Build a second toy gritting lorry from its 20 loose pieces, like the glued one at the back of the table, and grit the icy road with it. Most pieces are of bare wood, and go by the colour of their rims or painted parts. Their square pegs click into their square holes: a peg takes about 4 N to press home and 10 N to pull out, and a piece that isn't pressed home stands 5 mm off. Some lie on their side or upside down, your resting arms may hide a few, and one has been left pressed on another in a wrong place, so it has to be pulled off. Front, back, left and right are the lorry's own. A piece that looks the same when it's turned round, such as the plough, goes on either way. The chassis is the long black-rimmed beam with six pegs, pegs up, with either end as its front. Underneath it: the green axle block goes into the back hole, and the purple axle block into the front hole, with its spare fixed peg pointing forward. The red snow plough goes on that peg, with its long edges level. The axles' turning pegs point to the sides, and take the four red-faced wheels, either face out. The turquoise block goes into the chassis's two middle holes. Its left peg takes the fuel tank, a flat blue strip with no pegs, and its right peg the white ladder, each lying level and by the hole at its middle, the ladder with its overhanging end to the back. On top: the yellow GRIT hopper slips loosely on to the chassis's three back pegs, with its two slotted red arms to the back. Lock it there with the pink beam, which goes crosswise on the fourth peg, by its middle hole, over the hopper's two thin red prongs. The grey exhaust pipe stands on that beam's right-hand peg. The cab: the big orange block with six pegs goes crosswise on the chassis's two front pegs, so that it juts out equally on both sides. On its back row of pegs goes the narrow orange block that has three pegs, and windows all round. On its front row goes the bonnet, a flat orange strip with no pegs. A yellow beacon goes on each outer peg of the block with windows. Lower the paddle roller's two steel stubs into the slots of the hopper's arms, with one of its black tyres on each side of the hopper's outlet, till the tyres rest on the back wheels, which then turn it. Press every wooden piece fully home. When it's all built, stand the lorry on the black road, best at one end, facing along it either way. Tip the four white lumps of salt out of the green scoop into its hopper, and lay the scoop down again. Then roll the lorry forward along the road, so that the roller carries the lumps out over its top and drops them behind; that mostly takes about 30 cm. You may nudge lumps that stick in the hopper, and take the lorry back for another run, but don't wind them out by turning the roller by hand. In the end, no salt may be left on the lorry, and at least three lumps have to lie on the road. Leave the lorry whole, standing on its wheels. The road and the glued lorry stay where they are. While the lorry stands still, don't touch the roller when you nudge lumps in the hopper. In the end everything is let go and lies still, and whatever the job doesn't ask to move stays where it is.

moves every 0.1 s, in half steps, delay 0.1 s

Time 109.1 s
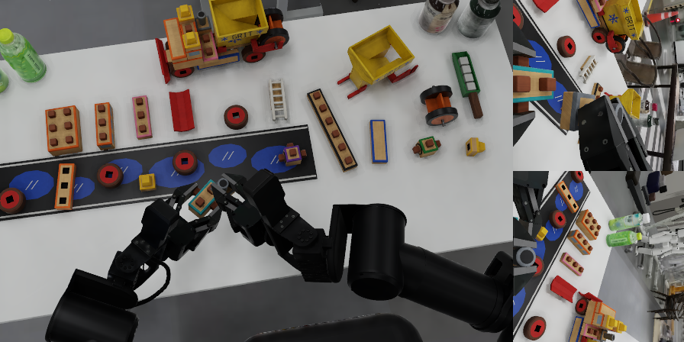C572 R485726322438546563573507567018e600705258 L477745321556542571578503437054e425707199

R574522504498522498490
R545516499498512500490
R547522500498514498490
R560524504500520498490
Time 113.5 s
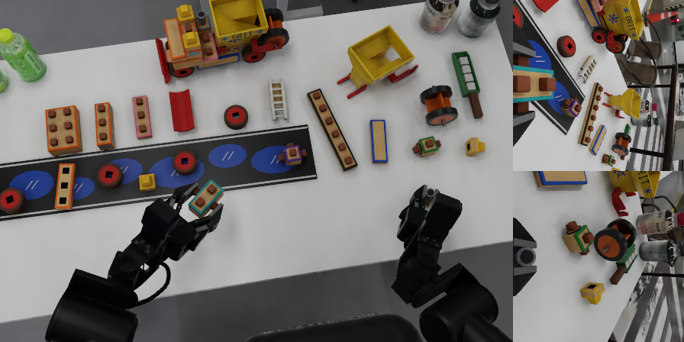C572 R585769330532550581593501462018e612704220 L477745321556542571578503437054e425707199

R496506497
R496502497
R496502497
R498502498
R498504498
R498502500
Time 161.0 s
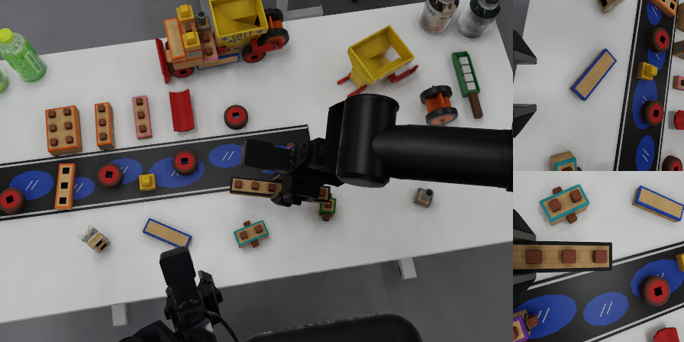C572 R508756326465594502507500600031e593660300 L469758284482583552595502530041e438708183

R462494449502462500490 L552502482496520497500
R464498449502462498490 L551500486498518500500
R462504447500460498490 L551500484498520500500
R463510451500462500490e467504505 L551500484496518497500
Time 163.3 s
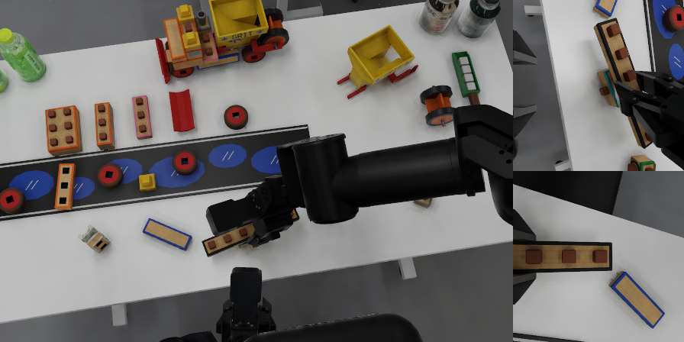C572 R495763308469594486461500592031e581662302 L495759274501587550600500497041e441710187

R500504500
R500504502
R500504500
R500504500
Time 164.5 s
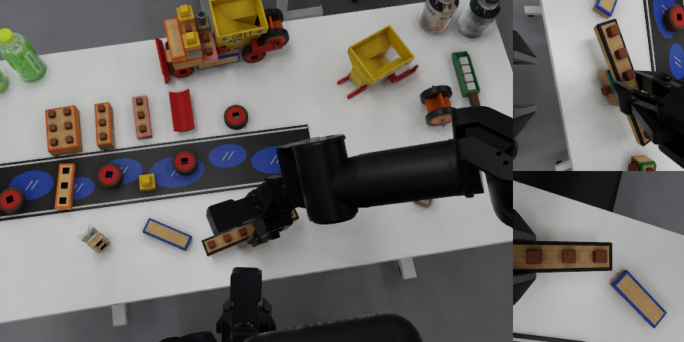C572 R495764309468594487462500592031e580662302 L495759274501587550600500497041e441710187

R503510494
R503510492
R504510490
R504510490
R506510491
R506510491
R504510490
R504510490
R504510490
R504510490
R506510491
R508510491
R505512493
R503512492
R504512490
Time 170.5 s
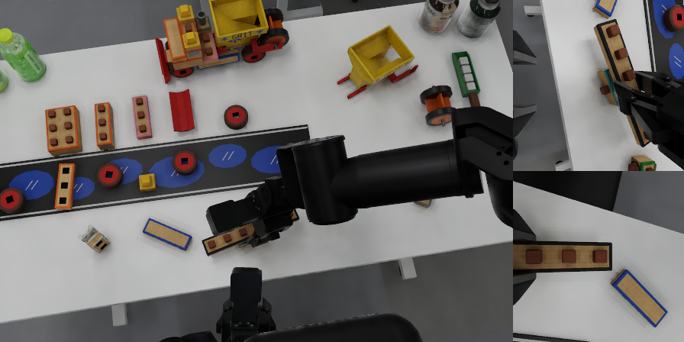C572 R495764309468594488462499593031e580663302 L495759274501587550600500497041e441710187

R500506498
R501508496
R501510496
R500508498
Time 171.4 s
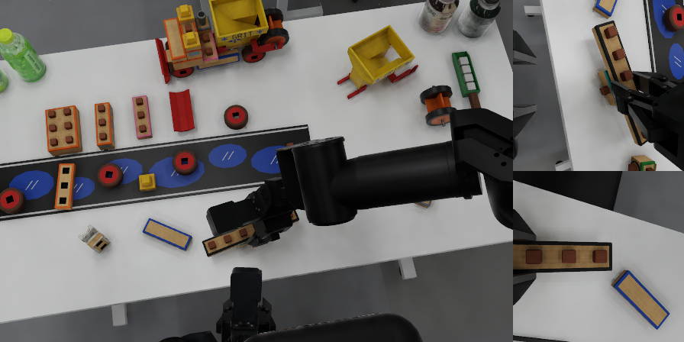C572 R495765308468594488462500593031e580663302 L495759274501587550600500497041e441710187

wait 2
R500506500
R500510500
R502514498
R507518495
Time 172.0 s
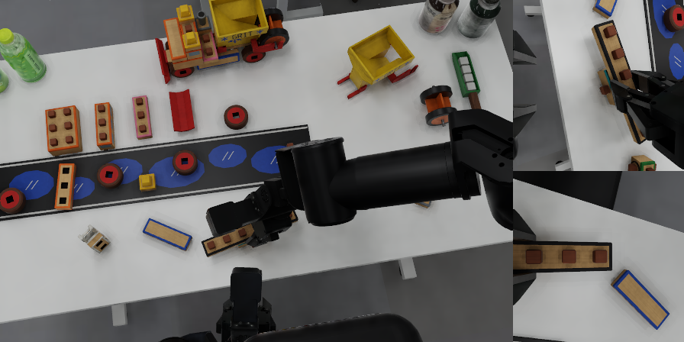C572 R494766309468594488462499593031e580664302 L495759274501587550600500497041e441710187

R509518493
R511516492
R511514492
R511514492
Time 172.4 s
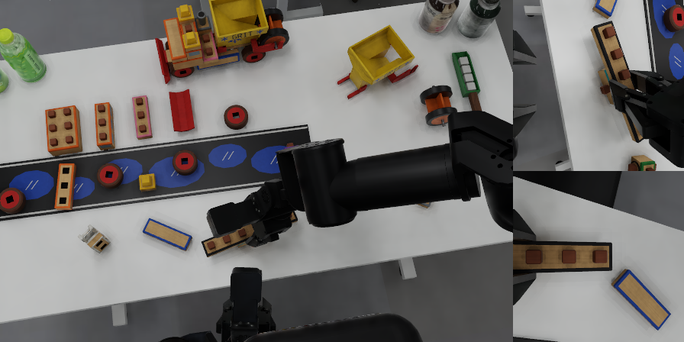C572 R494767309467594488462498593031e580664301 L495759274501587550600500497041e441710187

R507508493
R505504497
R505496497
R502490498
R502490498e506502499
R500492502e507504497
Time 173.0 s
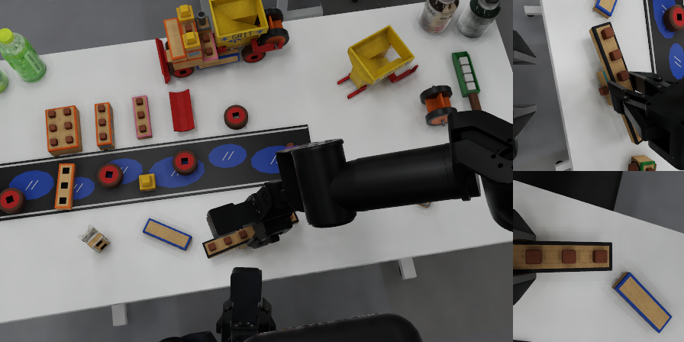C572 R495766308469594488462499592031e580664301 L495759274501587550600500497041e441710187

hold
hold
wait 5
R512494512500510502490 L526500516500510500500
R526490525500520502490 L551500533500520500500
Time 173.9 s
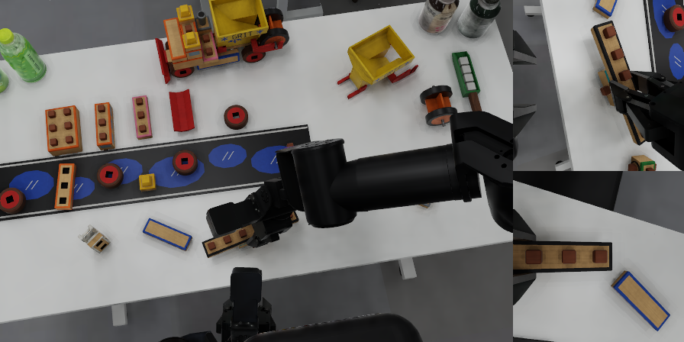C572 R495765309468594488464499593031e582665301 L496759275502587549600501494041e442711190

R530488529500522500490 L560496540500522498500
R526486527500522500490 L560496542500522498500
R526484527500524500490 L562498545502522500500
R528488527500522500490 L560496542502520500500
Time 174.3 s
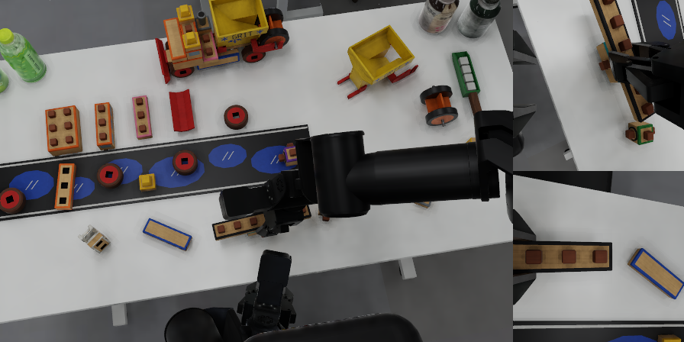C572 R501763314466594493478500598031e587664300 L506759281510587548598500480041e446714200

R526486527500522502490 L560496540502522498500e506506584
R528486527500524502490 L562496541500522498500e499502591
R526488527500522500490 L552498541502520502500
R514492514500512500490 L530496527502512500500
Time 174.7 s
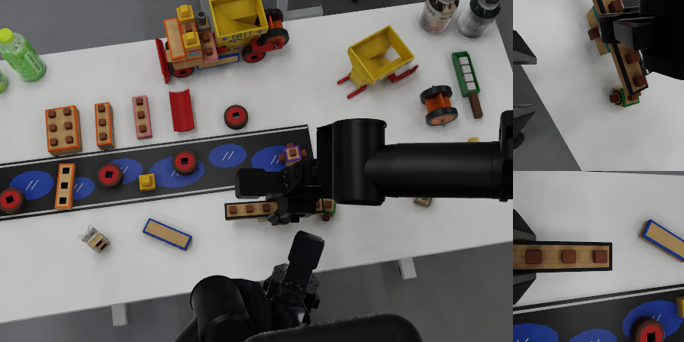C572 R507760320466594499497500600031e593664299 L520759290518587546593500464041e448716215

R516490515500512500490 L513496510e487494530
R523490520500518500490 Le478494521
R524490524500520500490 L498502502
R515492517500514500490
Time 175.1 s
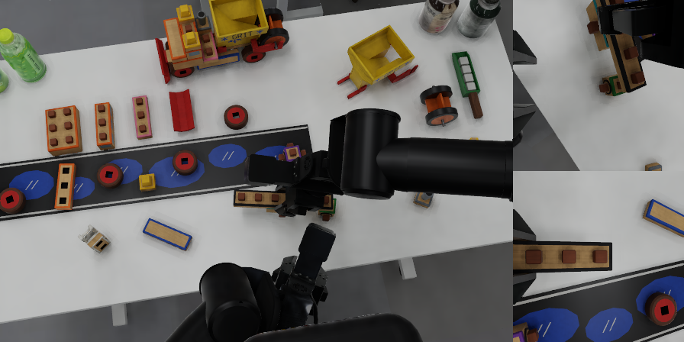C572 R511758323466594502506500600031e596664298 L521759291519587546593499462041e447715221

R509504510500508500490
R505512505
R504516503 Le485494516
R503516505500502500490e501518492 Le483494517
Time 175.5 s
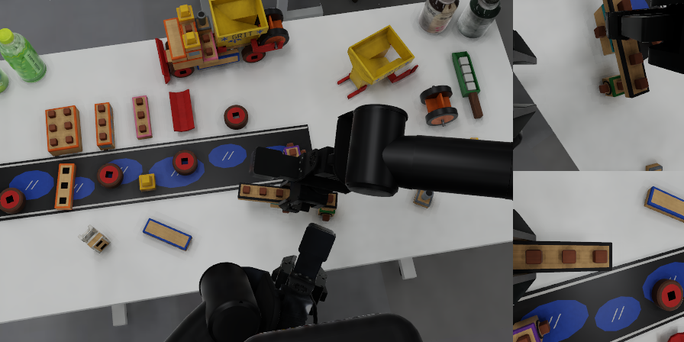C572 R513759325466594504511500599031e597665297 L522759290520587546593498463041e447715222

R504518501500504500490e501518492 L495502503
R500512498
R500508502
R500510502
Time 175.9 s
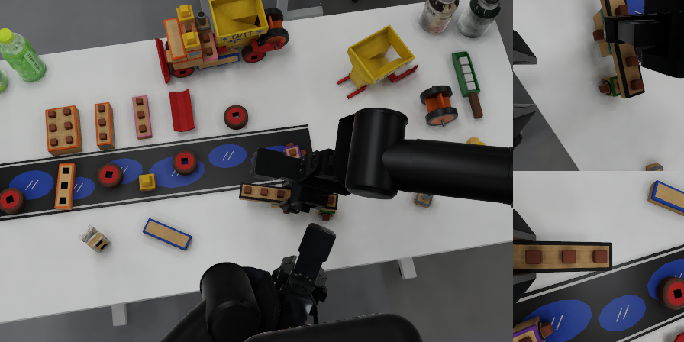C572 R513761325466594505513500599031e598667296 L521759291519587546593500462041e445715223

R500508500
R499504496 Le490496511
Le490496509
hold
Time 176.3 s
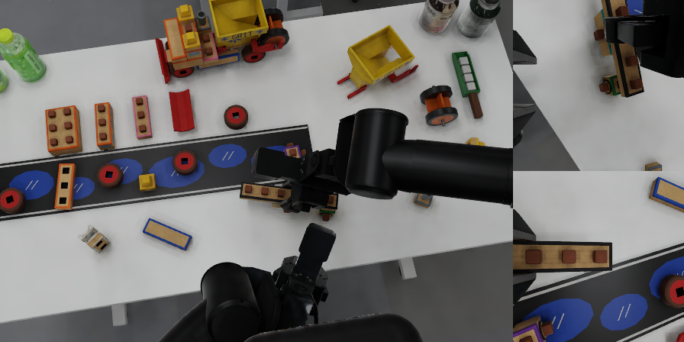C572 R513762326466594505513500599031e597668296 L521759291519587546593499462041e444714224

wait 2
R500504498
R501508496
R500508498
R502508500
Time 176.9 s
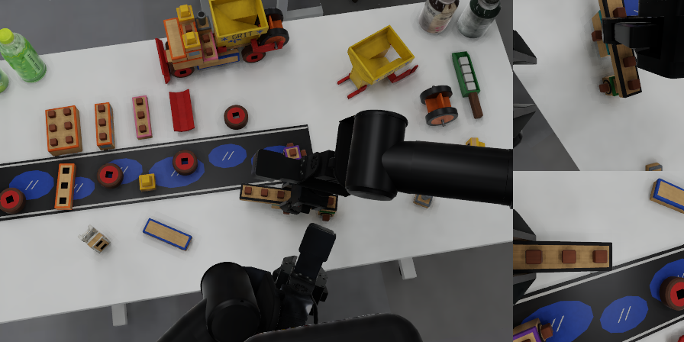C572 R513763325466594505513500599031e597668296 L521759291519587546593499462041e444714224

R502506502
R502506500
R500504500
R500504500
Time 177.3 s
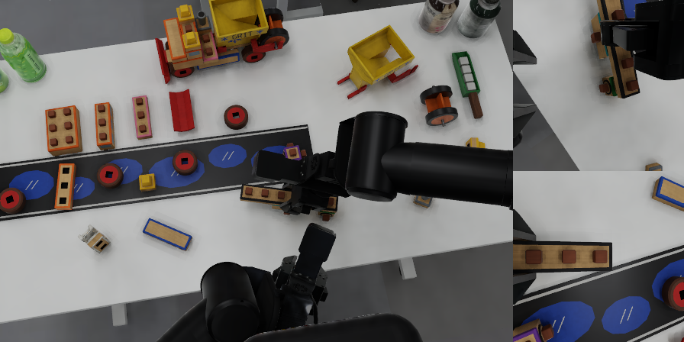C572 R513764325466594505513500599031e597668296 L521759291519587546593499462041e444714224

R500504502
R500506500
R500508498
R500508500
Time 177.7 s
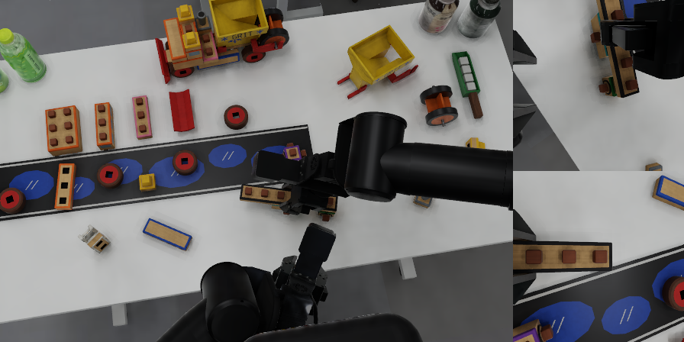C572 R513765325466594505513500599031e597669296 L521759291519587546593499462041e444714224

R500504502
hold
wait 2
R500506500
R502510500
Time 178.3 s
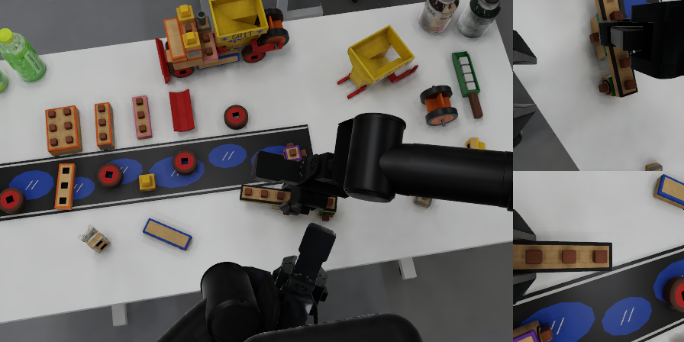C572 R513766325466594505513500599031e597669296 L521759291519587546593499462041e444714224

R505514497
R505516495
R507516493498500498490
R510516491
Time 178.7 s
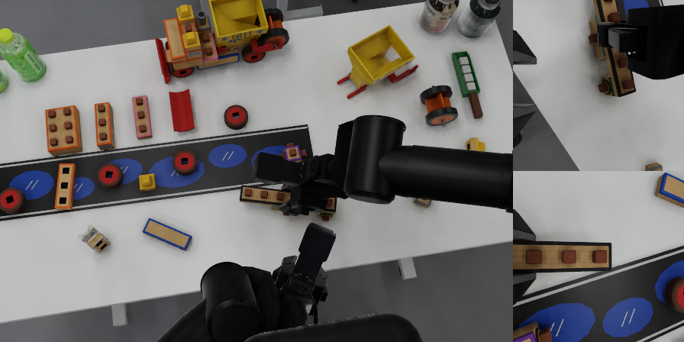C572 R513767325465594505513500599031e597670296 L521759291519587546593499462041e444714224

R510516491
R510516491
R507510495
R503504496
R502496498
R502490498
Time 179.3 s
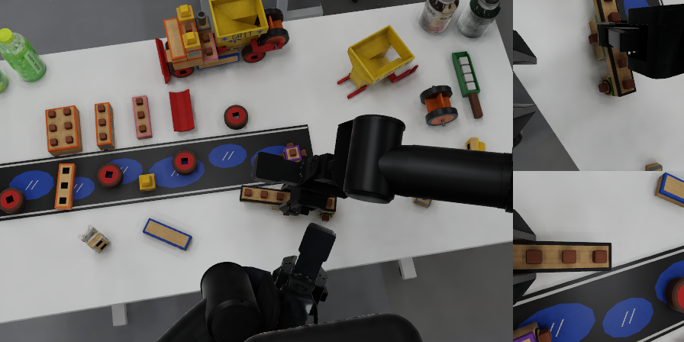C572 R513767325466594505513500599031e596670296 L521759291519587546593499462041e444714224

R502492500
R500494502
R502496502
R501496504
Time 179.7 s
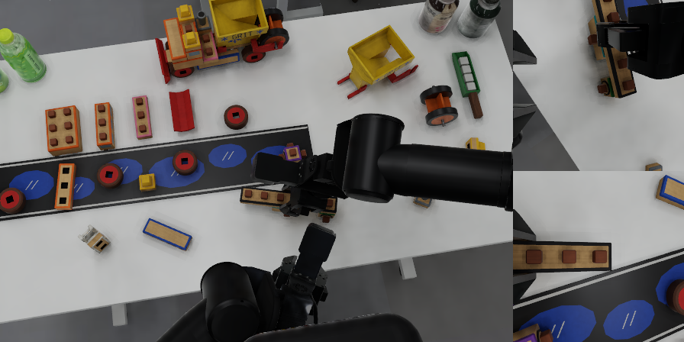C572 R513766325466594504513500599031e596669296 L521759291519587546593499462041e444714224

R501496504
R501496504
R501498504
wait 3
R500500500501500504490
R500502500503500509490
R503512494
R506518491
R508516491494500499490
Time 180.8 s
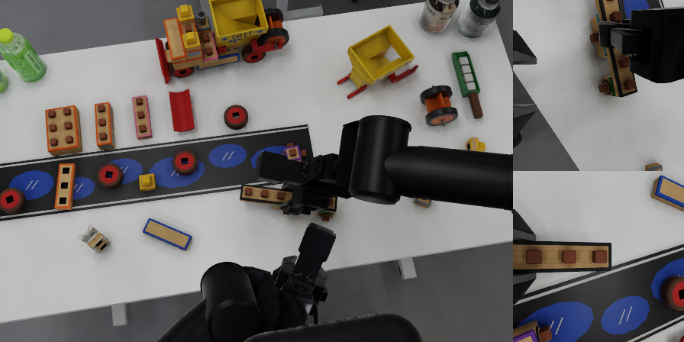C572 R513766325463593505513499599031e598669295 L521759291519587546593499462041e444714224

R507514493488500498490
R505514495495500493490
R505518493506500487490
R505514493513500494490
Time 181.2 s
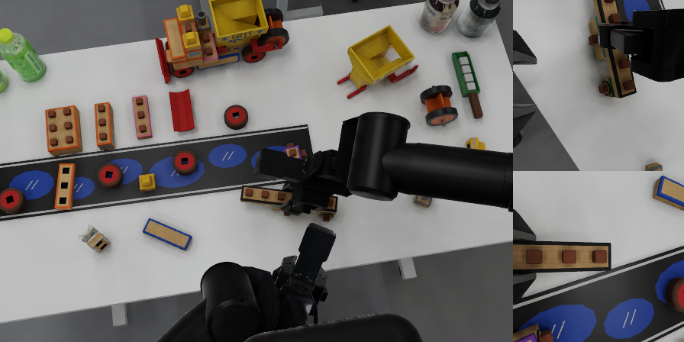C572 R513766325464593502513503599031e597670295 L521759291519587546593499462041e444714224

R500500500500500500490
R500500500500500500490
R498512502
R498512502
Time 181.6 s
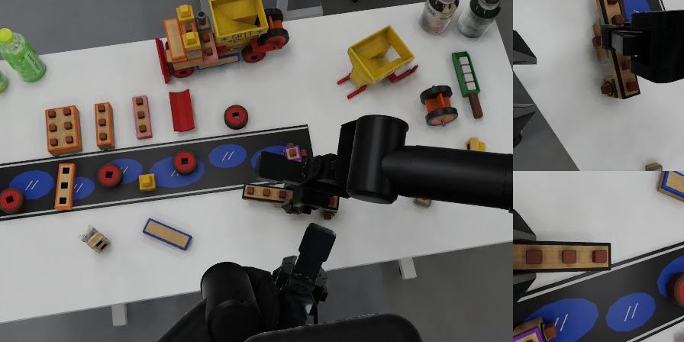C572 R514767327465594507514498599031e597670295 L521759291519587546593499462041e444714224

R499508496
R499506494
R499502494
R499502494
R499504494
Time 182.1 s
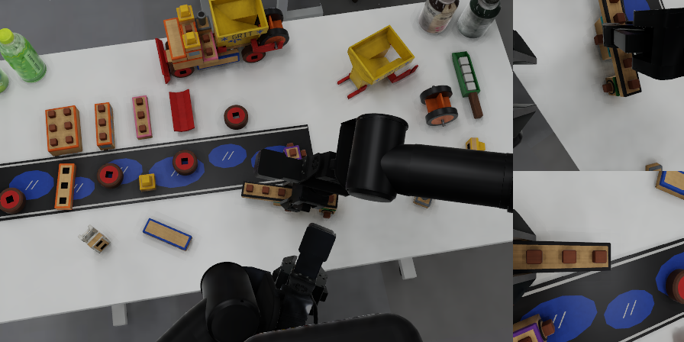C572 R514767327465593507514498599031e597670295 L521759291519587546593499462041e444714224

R499504494
R499504494
R499504494
R499502494
R501502496
R501502496
R501502496
R501502496
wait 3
R500502498497500506490
R502500498496500512490
R508508501497502508490
R512514500
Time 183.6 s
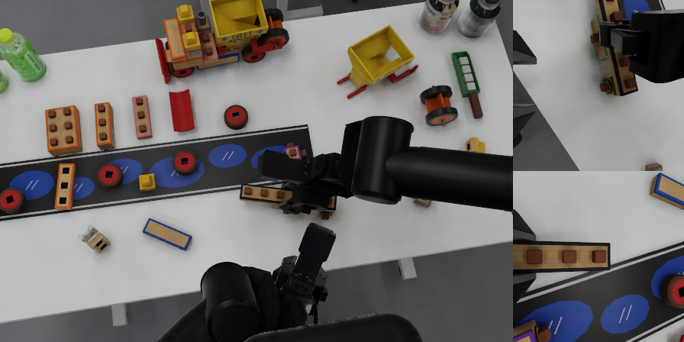C572 R513767326460592505514501599031e599670295 L521759291519587546593499462041e444714224

R512514500494500499490
R512516498488500498490
R512518498497502491490
R511520498507502485490
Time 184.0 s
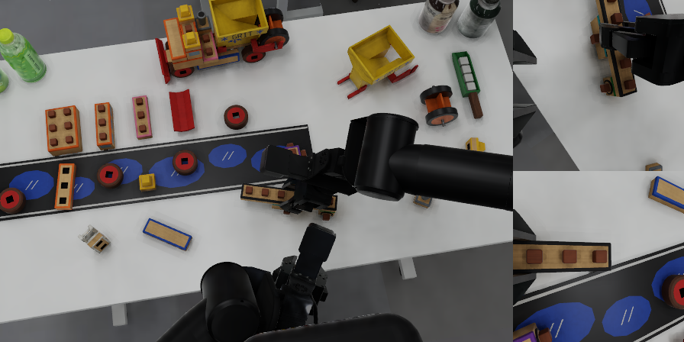C572 R513768326459591500513506599031e599670294 L521759291519587546593499462041e444714224

R500500500500500500490
R500500500500500500490
R507500505
R503500507
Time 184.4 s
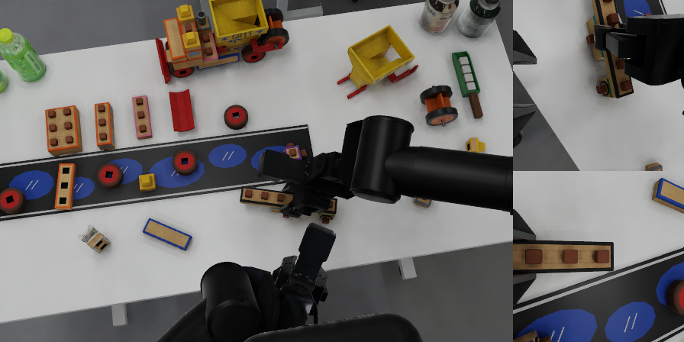C572 R513768324461592501513505599031e598671295 L521759291519587546593499462041e444714224

R503500509
R503496509
R503492509
R503494509
R503494509
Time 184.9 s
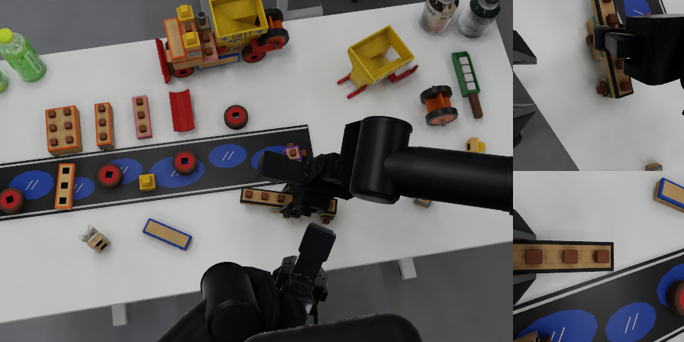C572 R513768324462592501513505599031e598671295 L521759291519587546593499462041e444714224

R502494511
R500494510
R500494510
R502494511
R500494510
R501496508
R499496508
R499496506
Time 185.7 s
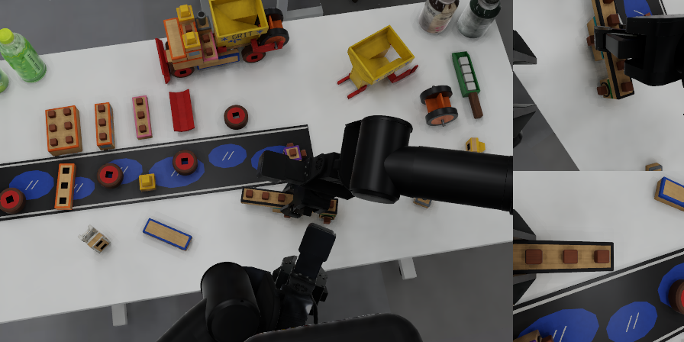C572 R514768324462593501514505599031e598670295 L521759291519587546593499462041e444714224

R499496504
hold
hold
hold
